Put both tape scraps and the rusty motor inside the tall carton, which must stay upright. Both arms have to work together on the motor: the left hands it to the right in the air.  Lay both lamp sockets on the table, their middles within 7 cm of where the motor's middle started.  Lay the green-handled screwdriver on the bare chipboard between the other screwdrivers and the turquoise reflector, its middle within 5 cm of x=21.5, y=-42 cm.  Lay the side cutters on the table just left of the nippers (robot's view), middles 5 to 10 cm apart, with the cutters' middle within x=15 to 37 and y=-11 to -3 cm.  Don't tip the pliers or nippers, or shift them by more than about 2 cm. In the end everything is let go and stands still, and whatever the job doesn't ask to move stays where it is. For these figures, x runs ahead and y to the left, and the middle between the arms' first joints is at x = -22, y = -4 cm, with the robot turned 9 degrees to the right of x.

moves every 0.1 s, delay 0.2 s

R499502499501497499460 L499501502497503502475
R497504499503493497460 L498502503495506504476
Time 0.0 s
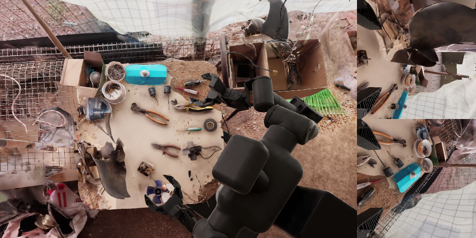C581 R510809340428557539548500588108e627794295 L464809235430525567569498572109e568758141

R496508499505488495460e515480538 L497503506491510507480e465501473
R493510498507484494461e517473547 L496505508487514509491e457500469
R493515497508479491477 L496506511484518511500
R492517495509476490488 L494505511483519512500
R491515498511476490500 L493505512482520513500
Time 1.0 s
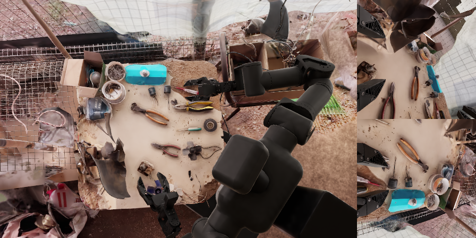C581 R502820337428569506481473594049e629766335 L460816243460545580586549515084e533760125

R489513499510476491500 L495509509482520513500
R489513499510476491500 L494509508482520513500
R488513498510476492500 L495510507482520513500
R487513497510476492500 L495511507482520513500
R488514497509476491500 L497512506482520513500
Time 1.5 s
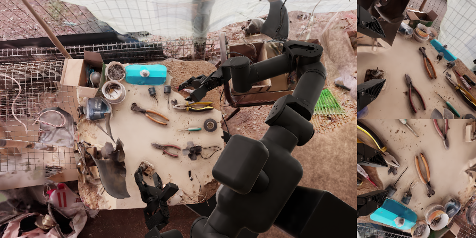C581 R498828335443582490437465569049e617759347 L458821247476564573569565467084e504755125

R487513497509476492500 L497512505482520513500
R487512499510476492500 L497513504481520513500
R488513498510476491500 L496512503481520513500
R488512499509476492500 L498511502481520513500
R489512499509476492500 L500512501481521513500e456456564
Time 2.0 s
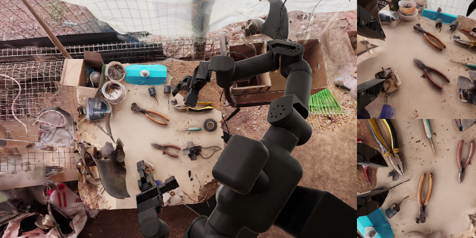C581 R494835333462591484410468531049e604763349 L457827250482579558538560430084e474741135

R491512500510476491500 L502513500481521512500
R492512499510476491500 L498513499481520513500
R493511500509477492500 L499512500482520513500
R494510500508479492500 L500512499482520512500
R495508501507482494500 L500511498482519512500
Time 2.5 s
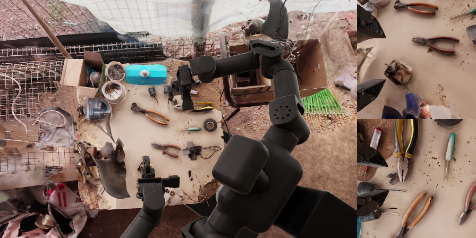C581 R490843332487599490404485478049e585766350 L455833250478592533491532406084e450717171

R495506500506485495500 L500510499483519512500
R497505501505489496500 L500509500486516510500
R497504500503492497500 L500508499488513508500
R499502501502496498500 L500506499491510506500
L500504500493507504500
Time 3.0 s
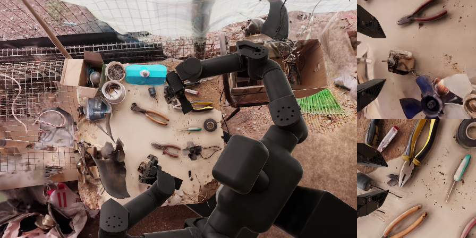C581 R489847332499600499413499451049e572766348 L455838249466593514458498409084e448711198

L500503499496503502500
hold
hold
hold
hold
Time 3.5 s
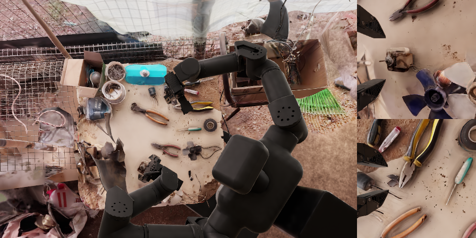C581 R489847333500600500414500449049e571766348 L455840249462592509451489414084e449710207

hold
R501502500
R502505500
R503507499
R504508499
R504507500
R504507500
R504505501
R503506501
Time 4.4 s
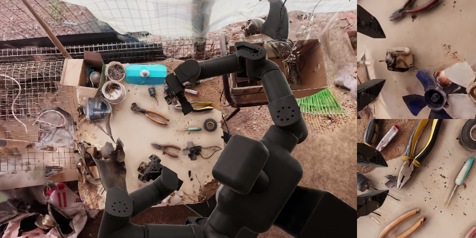C581 R489850332500600500414500449049e571767348 L455840249462592509451489414084e449710207

R503507501
R503508500
R502505499
R501505499
R500507498
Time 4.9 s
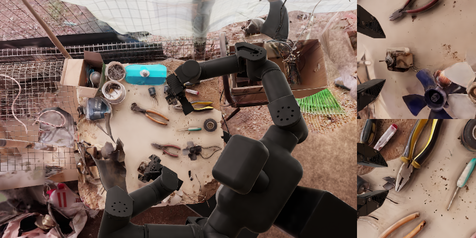C581 R490853333500600500414500449049e572767347 L455840249462592509451489414084e449710207

R501508498
R501506498
R500505499
R499506498
R499507497
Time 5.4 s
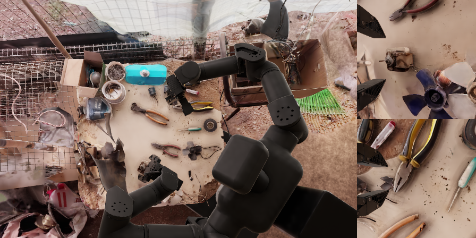C581 R490855333500600500414500449049e571768347 L455840249462592509451489414084e449710207

R500507498
R500506499
R501506499
R501506498
R501506499
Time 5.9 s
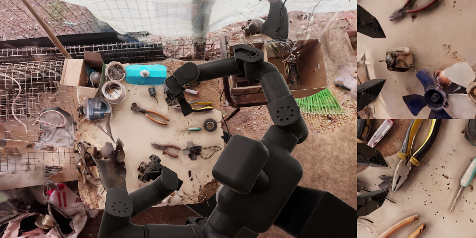C581 R489857332500600500414500449049e570769346 L455840249462592509451489414084e449710207

R501506499
R501506499
R500500500
hold
R501500500
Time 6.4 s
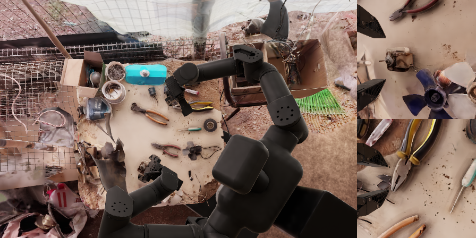C581 R489859332500600500414500449049e570769345 L455840249462592509451489414084e449710207

hold
R501499500
R501498500
R501498500500500500464
R500499500500500500464
R501500501500500500474
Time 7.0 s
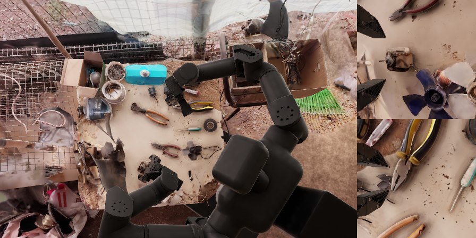C581 R489858332500600500414500449044e569769346 L455840249462592509451489414084e449710207

R503503501500500500489
R504503501500501499492
R504504500500501499494
R504504500500500499494
R504504500500500499495
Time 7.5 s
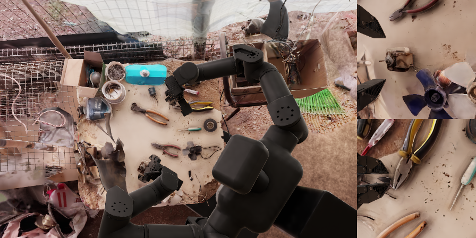C581 R488857332499600500414499449019e570769346 L455840249462592509451489414084e449710207

R504504500500500499505
R504495500
R504487500
R501473501
R498463502
R497475502
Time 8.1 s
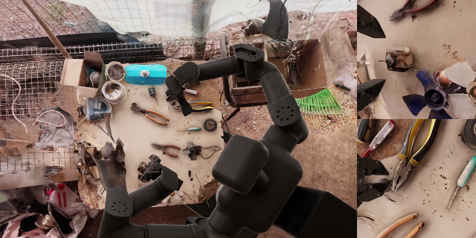C581 R490853332501600500414501449014e570768346 L455840249462592509451489414084e449710207

R498492502500500501514
hold
R501500501500501500496
R501500500500501500489
R501500500500500500491
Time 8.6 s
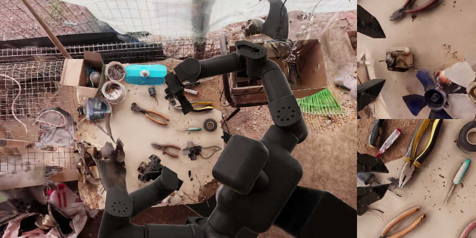C581 R489846332500600500414500449023e571766348 L455840249462592509451489414084e449710207

hold
hold
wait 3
L500506499
L500513498
L500523496
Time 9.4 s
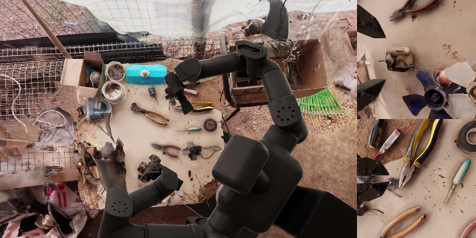C581 R489846332500600501414500449014e571766348 L455840249462592509451489414084e449711207

L500529495
L500526495
L501521496
L500516498
L500513498
